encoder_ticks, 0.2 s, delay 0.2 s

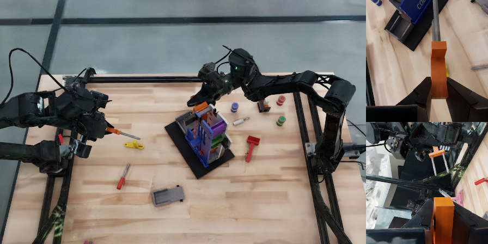R joints -36 110 58 50 -67 79, 138 -7 232, -50 86 -1, 14 7 -99, 12. L joints 14 49 52 -58 0 41, 57 241 221, 14 -57 -81, -87 32 -38, 13. Camera -310 11 1041, 43 1 -90, 0 -100 -1
1636,3305,2712,2614,1289,2949,12,2211,2604,2640,1389,2051,2511,13

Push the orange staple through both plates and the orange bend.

1636,3300,2701,2617,1300,2976,0,2211,2604,2640,1389,2050,2511,0
